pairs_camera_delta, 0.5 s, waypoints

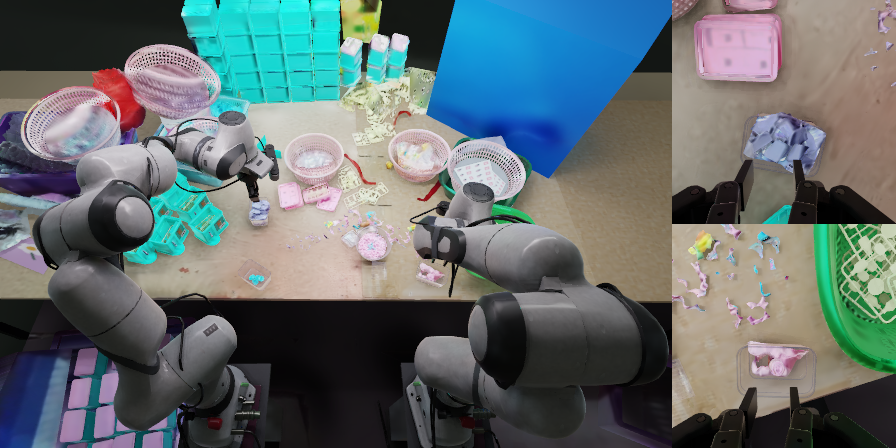R 315 109 1124, 0 52 85, 94 29 -17, 31. L -273 -99 1255, -2 50 86, 23 84 -49, 37. Camera 1146, 0 -52 -85

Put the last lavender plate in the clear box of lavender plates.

R: position x=+0 y=+0 z=+0 grip=-1 | L: position x=-1 y=+5 z=-3 rotation rx=-1.3 ry=+1.8 rz=+0.9 grip=-1
